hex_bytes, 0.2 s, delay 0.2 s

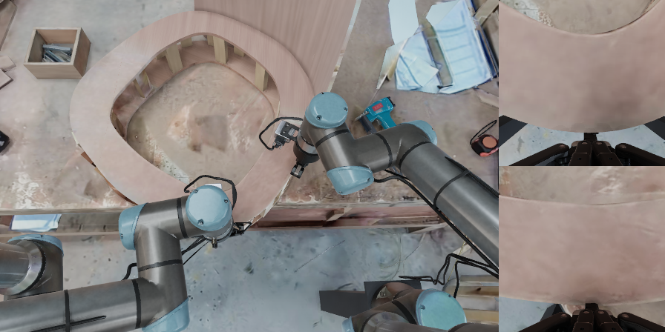R 162 854 316, 0 100 0, 47 0 88, 0. L -58 853 123, 0 100 -2, 100 0 7, 0. Camera 999, 2 94 35, 100 -2 0

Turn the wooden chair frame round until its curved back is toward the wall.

82182A7FC800800800FFF82C7F37F9800800800FFA
